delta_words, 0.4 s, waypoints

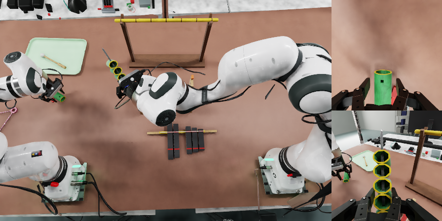R -200 772 437, -54 50 68, 79 2 61, 39. L -625 1006 472, 1 100 -4, -52 -3 -85, 58. Camera 1039, -2 93 36, 100 2 0

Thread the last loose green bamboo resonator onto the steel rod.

R right 0 tipaway 0 close 39 L down 14 away 2 tipaway 0 close 1
